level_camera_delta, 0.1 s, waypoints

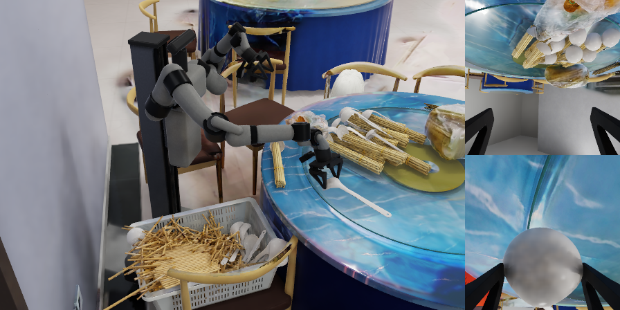R 352 1025 1329, 29 92 -25, 74 -6 67, 68. L 152 827 1821, 73 61 -29, 35 3 94, 89. Camera 1136, 0 56 83, 100 0 0

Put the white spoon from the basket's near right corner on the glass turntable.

R518502509501497500487
